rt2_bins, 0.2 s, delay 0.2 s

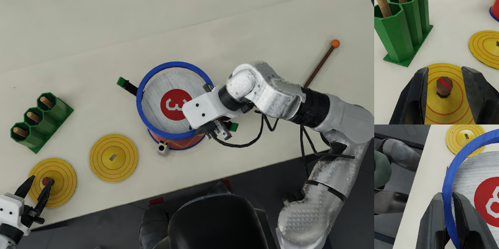R 236 -27 177, -20 61 -77, 96 28 -2, 9. L 221 325 69, 77 -51 -38, -55 -83 1, 33. Camera 86 30 932, 21 -5 -98, -24 -97 0

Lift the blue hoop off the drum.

0 132 118 129 127 122 126 255 128 128 128 128 128 128 149
